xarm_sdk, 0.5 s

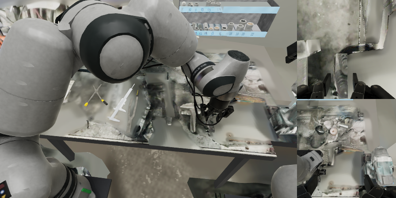R 355 -376 391, 48 1 -88, 0 -100 -1, 89. L 384 -207 33, 0 0 -100, 0 -100 0, 45. Camera -103 2 704, 65 12 -75, 13 -99 -4
right.set_servo_cartesian([354.6, -376.0, 391.1, -179.5, -28.8, -0.2])
right.set_gripper_position(847)
left.set_servo_cartesian([384.1, -206.6, 32.8, -179.9, 0.0, -0.2])
left.set_gripper_position(430)

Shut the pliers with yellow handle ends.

left.set_servo_cartesian([381.4, -206.0, 98.8, -179.8, 0.4, -0.2])
left.set_gripper_position(426)
